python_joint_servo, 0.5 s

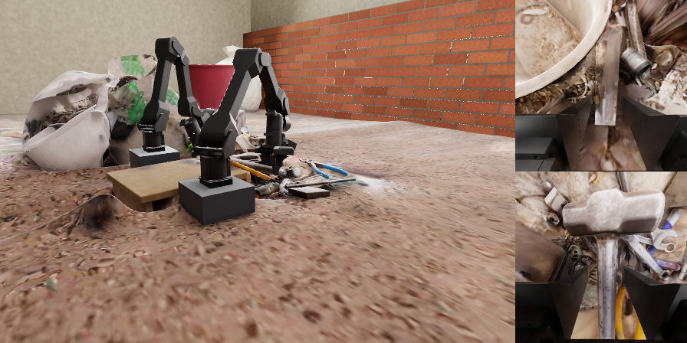R joints 32 135 90 -57 2 41, 320 -45 164, -15 -14 -98, -14 -98 16, 47. L joints 27 110 27 6 15 55, 244 316 127, 31 -12 -94, -49 -87 -4, 44. Camera -360 -952 480, 54 80 -27, 83 -56 0
right.servo_j([0.559, 2.362, 1.573, -0.988, 0.040, 0.723])
right.gripper.move(0.047)
left.servo_j([0.472, 1.912, 0.470, 0.099, 0.255, 0.958])
left.gripper.move(0.044)

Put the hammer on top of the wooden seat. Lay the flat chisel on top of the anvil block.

right.servo_j([0.559, 2.363, 1.573, -0.985, 0.038, 0.723])
right.gripper.move(0.000)
left.servo_j([0.472, 1.909, 0.471, 0.090, 0.252, 0.958])
left.gripper.move(0.000)
